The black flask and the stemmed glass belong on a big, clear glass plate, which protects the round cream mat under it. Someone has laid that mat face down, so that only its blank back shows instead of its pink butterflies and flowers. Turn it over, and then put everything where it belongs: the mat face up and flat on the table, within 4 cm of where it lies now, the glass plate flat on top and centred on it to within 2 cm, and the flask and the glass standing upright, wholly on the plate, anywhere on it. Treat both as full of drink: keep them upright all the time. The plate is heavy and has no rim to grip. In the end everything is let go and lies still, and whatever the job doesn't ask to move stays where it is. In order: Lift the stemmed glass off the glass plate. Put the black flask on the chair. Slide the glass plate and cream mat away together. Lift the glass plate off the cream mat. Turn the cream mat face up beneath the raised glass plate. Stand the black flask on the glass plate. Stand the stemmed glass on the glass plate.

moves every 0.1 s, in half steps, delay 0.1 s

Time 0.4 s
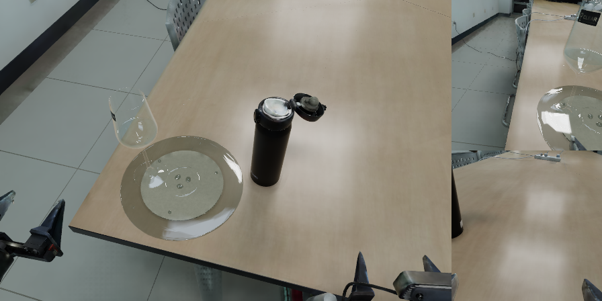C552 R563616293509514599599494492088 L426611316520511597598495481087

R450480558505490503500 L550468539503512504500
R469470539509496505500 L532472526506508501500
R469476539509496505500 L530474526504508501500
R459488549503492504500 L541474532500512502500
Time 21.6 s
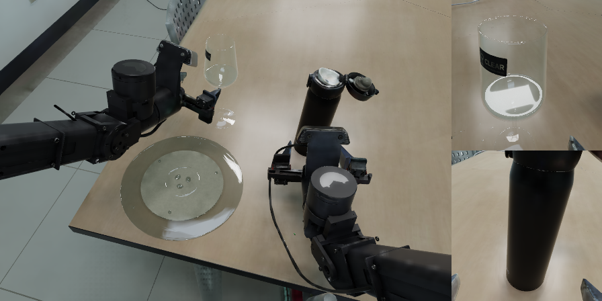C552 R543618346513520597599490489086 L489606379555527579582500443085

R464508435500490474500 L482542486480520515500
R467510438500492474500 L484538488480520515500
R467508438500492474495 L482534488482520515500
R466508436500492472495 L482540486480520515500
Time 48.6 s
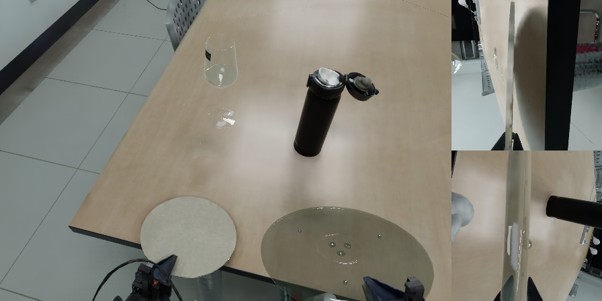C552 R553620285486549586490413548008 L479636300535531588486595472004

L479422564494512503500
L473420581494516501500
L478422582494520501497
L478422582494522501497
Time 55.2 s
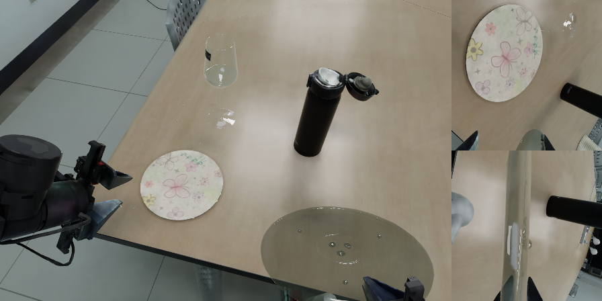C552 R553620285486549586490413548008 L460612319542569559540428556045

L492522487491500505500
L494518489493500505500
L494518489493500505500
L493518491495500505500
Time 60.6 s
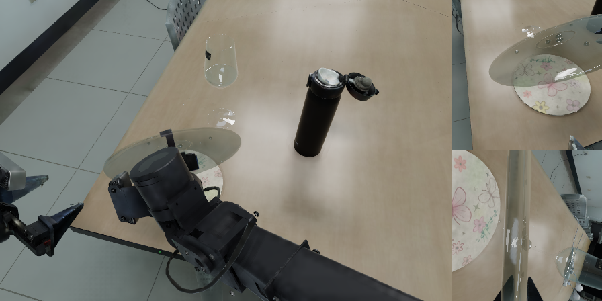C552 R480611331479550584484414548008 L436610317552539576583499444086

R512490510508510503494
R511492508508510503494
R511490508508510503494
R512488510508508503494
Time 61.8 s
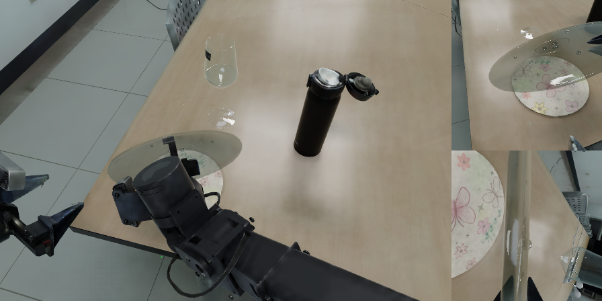C552 R481615332481549585485413547008 L437610317553539576582500443086

R502486502
R500490500
R498492500
R498494500
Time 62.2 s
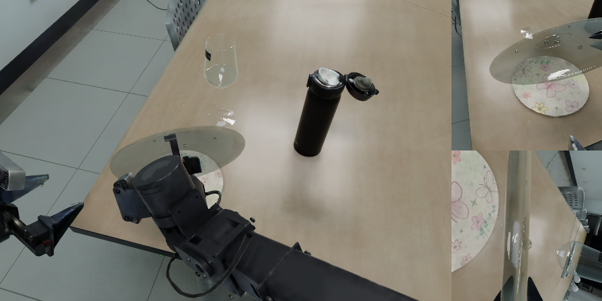C552 R481613332482547586486412545008 L437610317553539576582500443086

hold
hold
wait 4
R503520492
R502540484
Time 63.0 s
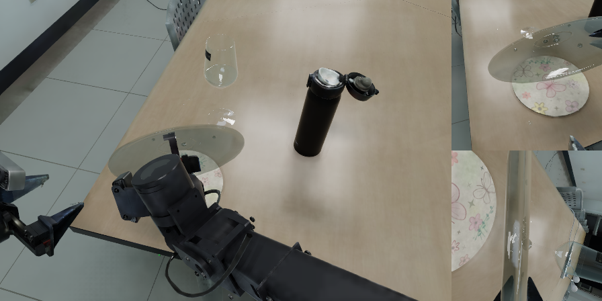C552 R481613332482547587486412545008 L437610317553539576582500443086

R501552482
R500556484
R500552488
R502552488
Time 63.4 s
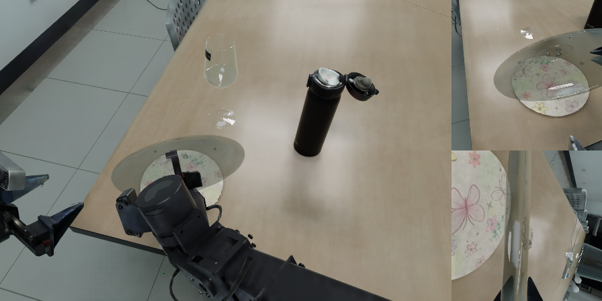C552 R481621329482546587486412544008 L437610317553539576582500443086

R504548487490502499517
R504548487481500497517
R506564483471498492525
R506582475464496487513
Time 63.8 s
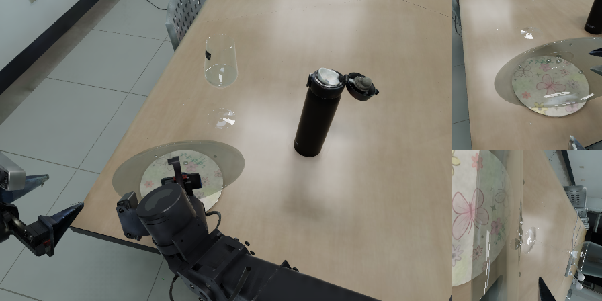C552 R481621329482546587490411545026 L437610317553539576582500443086

R506594473460494486518
R508596473460494486512
R510596474458494486518
R512598474457496484512
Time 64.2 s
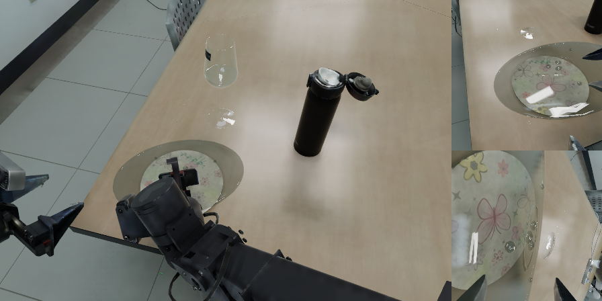C552 R480627328483558579487419557052 L437610317553539576582500443086

R514596472457496484517
R514592470457496484511
R518578457463494485506
R522566442472496488500
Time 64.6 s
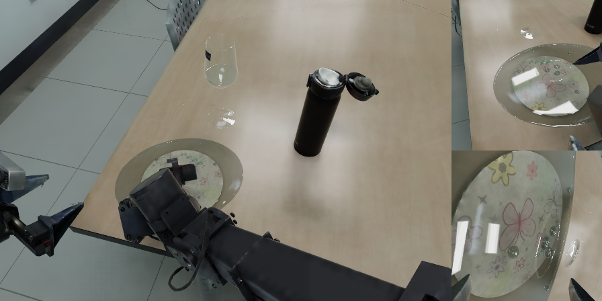C552 R480633328485568571485427567069 L437610317553539576582500443086

R525560434476496489500
R522554432478496489500
R523550434480496491500
R525550436482496490500
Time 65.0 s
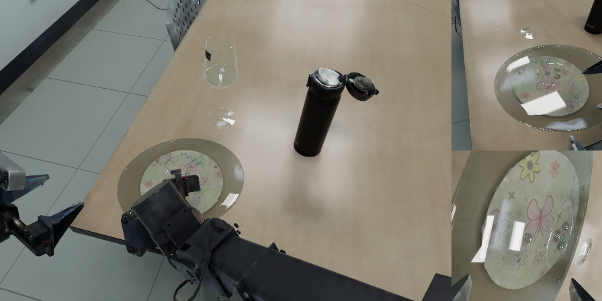C552 R482635322485570570485429569069 L437610317553539576582500443086

R523548436482496490500
R523546438482498490500
R525518438484498490500
R527496437484498488500
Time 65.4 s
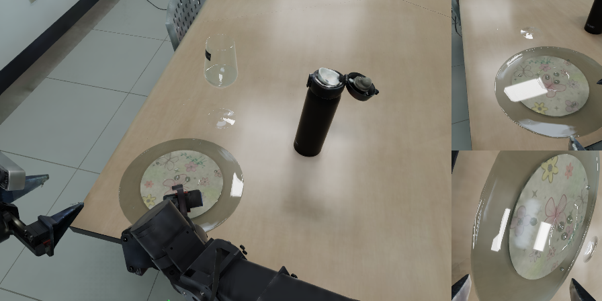C552 R483631315483568571487427567070 L437610317553539576582500443086

R531500433477496483500
R533510435475496479500
R531532449475496481500
R528556459475496481500
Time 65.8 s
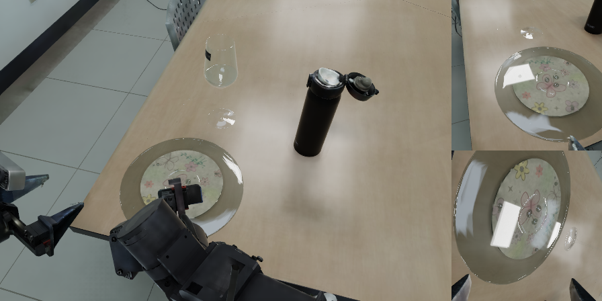C552 R483620310482567572488426566070 L437610317553539576582500443086

R527570466475496479500
R525570466477496481500
R523568466477496481500
R522568469477496481500
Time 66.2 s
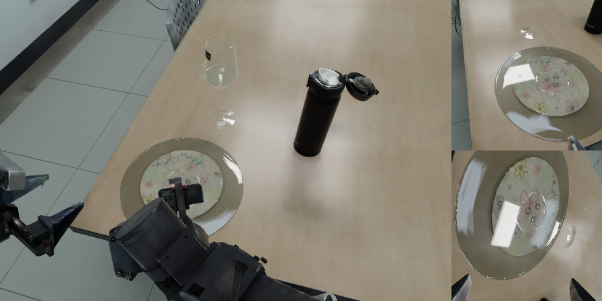C552 R484620309483568571487427567070 L437610317553539576582500443086

R518556473480496485500
R515536480486496490500
R508518489493498495500
R503510495
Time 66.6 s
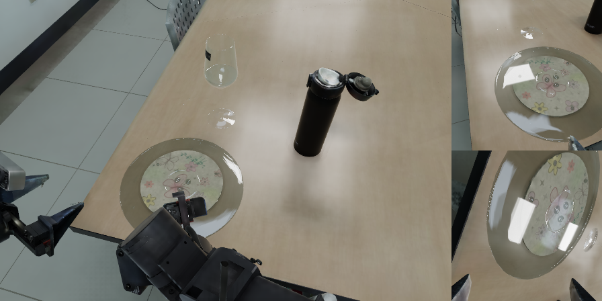C552 R486626306486575565482433572070 L437610317553539576582500443086

R502506498
R502504498
hold
hold
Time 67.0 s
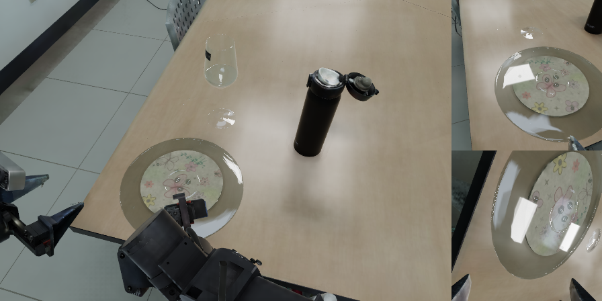C552 R487627305487575564481434573070 L437610317553539576582500443086

hold
R516498514503510510500 L520496523502498498500
R532494526509520521500 L539492547
R524488525511516521500 L526488541504496497500
R514480524511514521500 L525482545508494497500
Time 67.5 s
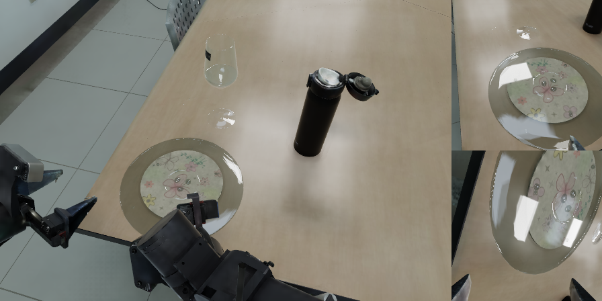C552 R491628307487574566490432573070 L441611321554539575581499442086

R516482524511516523500 L536484553508494497500
R522484527512518525500 L545482562508494497500
R523482531514520524500 L545478562509494495500
R520480529514518524500 L546478564509494495500
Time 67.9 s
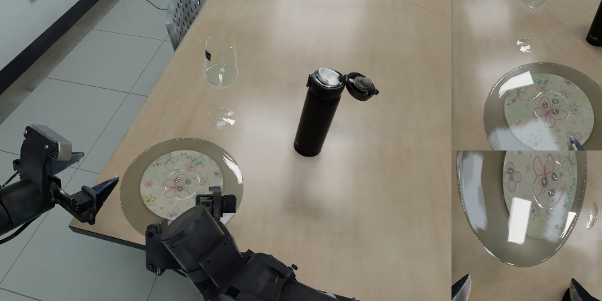C552 R496627312486568572507428569070 L450610332553536577582500443086

R522480529514518524500 L543480562509494495500
R524480529514520526505 L543478562509494495500
R524480529514520526505 L545480562507494495500
R524480529514520526500 L545480562507494495500
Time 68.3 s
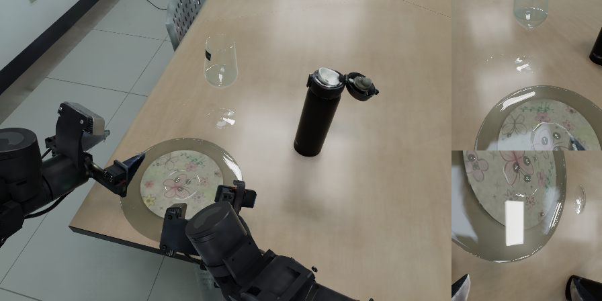C552 R501626316486561578525426562073 L460608343553532579583500444086

R525478531514520524500 L545482562507494495500
R525478531514520524500 L545482562507494495500
R524478529514520524500 L547482560507494495500
R526480528514520524500 L547482560507494495500
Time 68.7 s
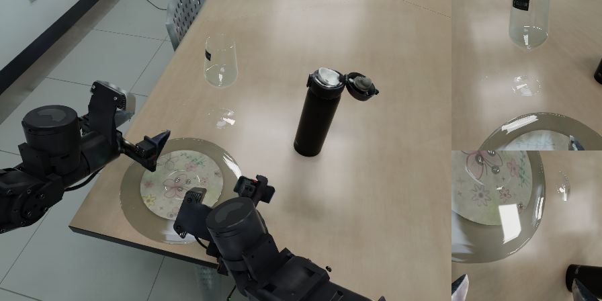C552 R505625321487555582539427555074 L468607353552529580584500445086

R529480530516520526500 L545482560507494495500
R529480530516520524500 L543482558505496495500
R526482528514520524505 L545482558505496495500
R526484528514520524505 L547486558505496495500
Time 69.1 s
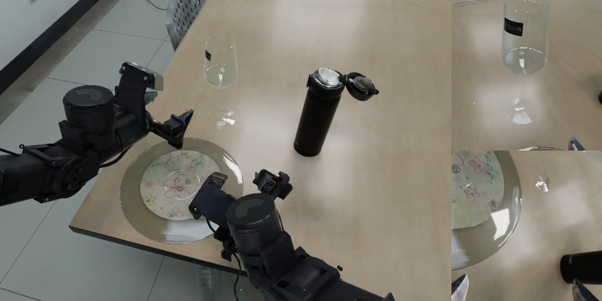C552 R511623326491547588557430543076 L479604366552524582584501446086

R528484528514520524500 L547488556505494495500
R533482532514522528500 L545486558505494495500
R537480535517526532500 L545484558505494495500
R526484525513518522500 L528490536
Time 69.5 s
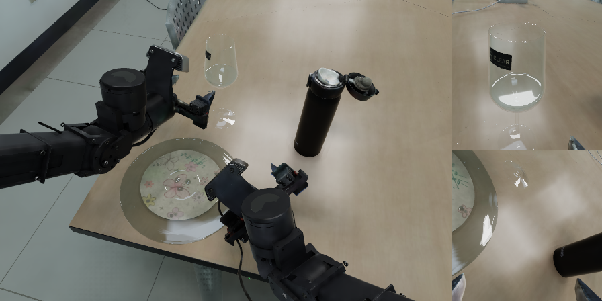C552 R517622331496540592573438530078 L489603377552520583585500447086

R528484526513520522500 L508496513
R535482533516524528500 L499496504
R542480538517528534505 L499494504
R544474540519530536505 L498494502
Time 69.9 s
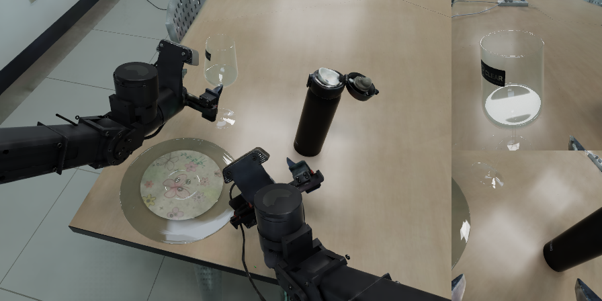C552 R524621337504534594584448516080 L490603379551520584585500448086

R542474540519528536500
R542478538519528536500
R544478538519528536500
R544476538521530533500
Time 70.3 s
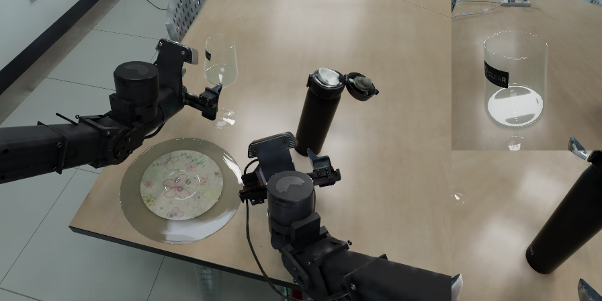C552 R531619343513528595593463498082 L490603379550520584586500449086

R528480524515520522500
R525482521513518520500
R526482523513518522500
R526484523513518522500
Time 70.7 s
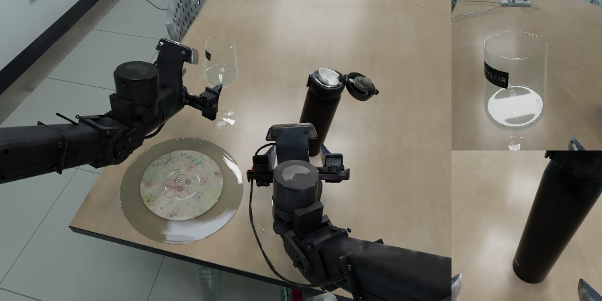C552 R537618348522524595596478483082 L490603379550520584586500449086

R520486515510512515500
R514486512510510513506
R514486514510510511506
R516486514510510511500
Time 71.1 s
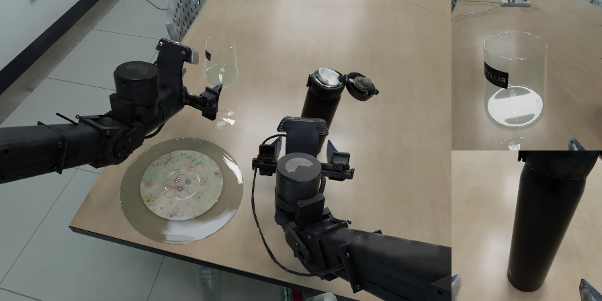C552 R540617351527522594596488475087 L490603379550520584586500449086

R516486512508510511500
R514486512508510511500
R514488512508510511500
R513492508505508509500
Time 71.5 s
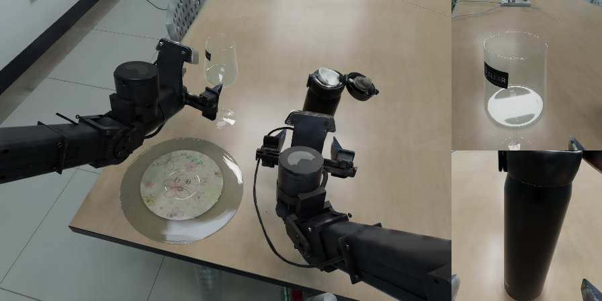C552 R543616353531521593595494470087 L490603379550520584586500449086

R509492505505506505500
R505494503
R502494502
R500490502
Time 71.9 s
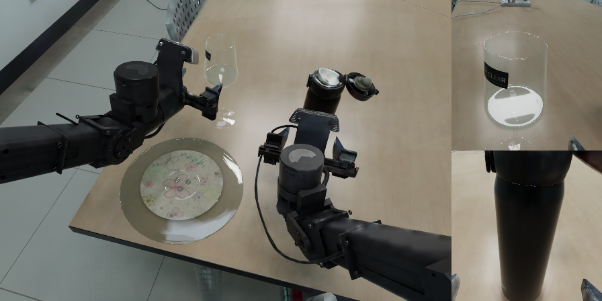C552 R544617353532521592595496468087 L490603379550520584586500449086

R502490502
R502490502
R500492502
R500494502
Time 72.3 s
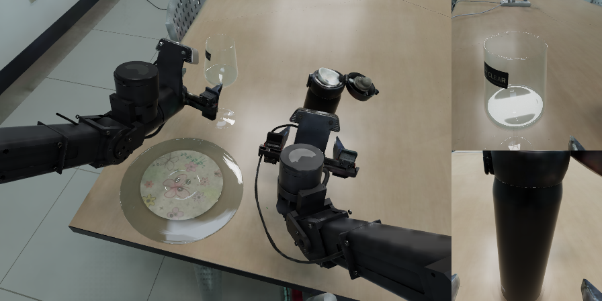C552 R544616353533521592594497467087 L490603379550520584586500449086

R500496502
hold
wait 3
R507504521 L511504519
R516508542 L522508537
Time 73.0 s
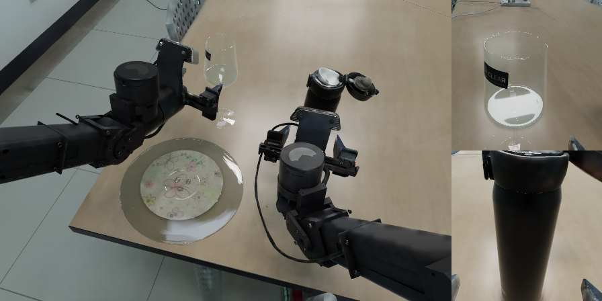C552 R544615354533520592594497467087 L490602380550520584586500449086

R520512556 L532520550
R519514560 L534530554
R517516558 L532526552
R516518554 L529522548
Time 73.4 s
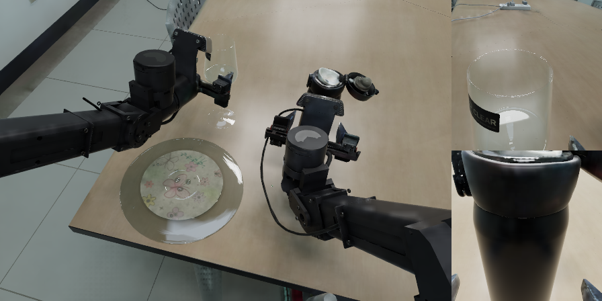C552 R548617365535519592594499465087 L496603389550519584586500449086

R509512537 L521518535
R503508524 L513518522
R499502510498496498462 L505514509498500502468
R496504503498496498462 L503512504498500502468
